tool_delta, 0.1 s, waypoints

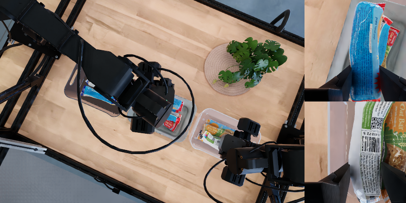R 241 639 -84, -25 97 2, 38 8 92, 33. L 9 578 60, 36 93 -4, -11 0 -99, 28. Camera 697, 0 99 10, 100 0 0

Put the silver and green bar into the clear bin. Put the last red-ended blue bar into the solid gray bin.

R500499502500500499512 L485526500495499515472
